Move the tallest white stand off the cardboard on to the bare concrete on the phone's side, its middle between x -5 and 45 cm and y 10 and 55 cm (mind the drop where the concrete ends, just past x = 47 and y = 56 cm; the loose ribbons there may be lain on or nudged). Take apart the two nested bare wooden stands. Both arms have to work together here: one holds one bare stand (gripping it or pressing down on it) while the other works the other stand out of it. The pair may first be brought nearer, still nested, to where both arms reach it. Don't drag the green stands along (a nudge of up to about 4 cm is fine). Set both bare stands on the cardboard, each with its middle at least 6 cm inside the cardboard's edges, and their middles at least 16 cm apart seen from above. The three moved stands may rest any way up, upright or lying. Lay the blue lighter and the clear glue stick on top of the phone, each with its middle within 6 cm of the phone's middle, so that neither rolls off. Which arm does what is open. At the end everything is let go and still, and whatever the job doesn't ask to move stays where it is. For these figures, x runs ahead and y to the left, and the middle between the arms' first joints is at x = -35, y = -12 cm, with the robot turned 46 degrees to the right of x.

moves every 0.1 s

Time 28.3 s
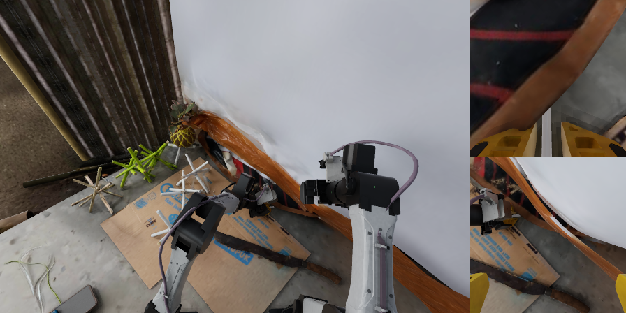C550 R564645338501587549600498502094 L538720365579560513517498401017

L499506500
L499506499499499501483
L499506500500499501483
L498505499499500501495
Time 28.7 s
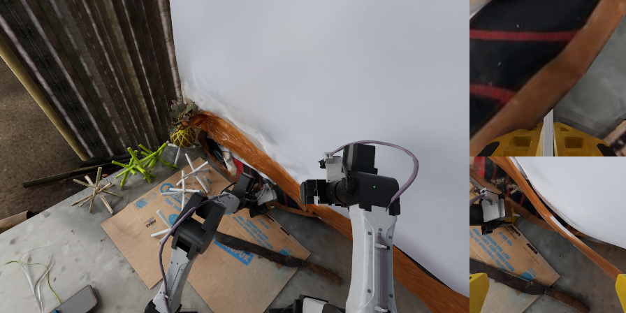C550 R564645338501587549600498502094 L538720366579560513518499402005

L498505499499500501495
L498505499499500501495
L494501498
L491496498
L485488497
L480480495
L476461495
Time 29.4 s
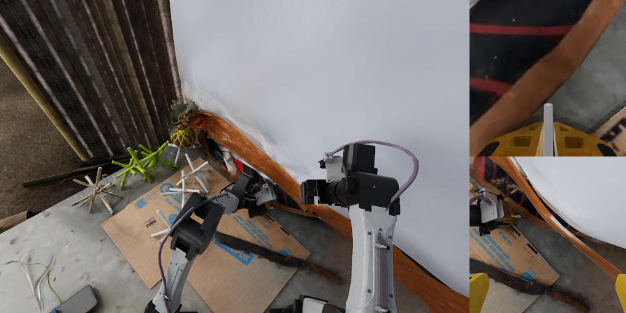C550 R564645338501587549600498502094 L536719364577562511517496402006

L474445497
L479447500504500497495
L489457503507501495495
L495473499505502496495
